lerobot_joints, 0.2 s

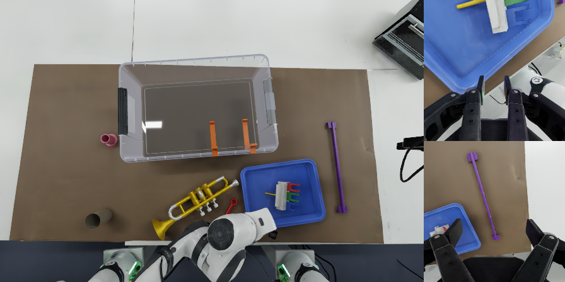R joints -11 -2 -11 -102 -1 101 -9, 518 -604 303, 0 0 -100, -19 -98 0, 89. L joints -45 12 -24 -122 -42 153 -10, 248 -206 111, -16 -53 -83, -30 -78 55, 30. Camera 460 4 891, 13 -1 -99, 1 -100 1
{"right_j1.pos": -10.8, "right_j2.pos": -2.3, "right_j3.pos": -11.2, "right_j4.pos": -102.1, "right_j5.pos": -0.5, "right_j6.pos": 100.7, "right_j7.pos": -9.3, "right_grip.pos": 100, "left_j1.pos": -45.3, "left_j2.pos": 11.7, "left_j3.pos": -24.1, "left_j4.pos": -121.7, "left_j5.pos": -41.8, "left_j6.pos": 153.4, "left_j7.pos": -9.6, "left_grip.pos": 33}

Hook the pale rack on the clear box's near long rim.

{"right_j1.pos": -10.8, "right_j2.pos": -2.3, "right_j3.pos": -11.2, "right_j4.pos": -102.1, "right_j5.pos": -0.5, "right_j6.pos": 100.7, "right_j7.pos": -9.3, "right_grip.pos": 100, "left_j1.pos": -41.8, "left_j2.pos": 18.5, "left_j3.pos": -24.3, "left_j4.pos": -113.1, "left_j5.pos": -47.2, "left_j6.pos": 148.2, "left_j7.pos": -5.3, "left_grip.pos": 33}
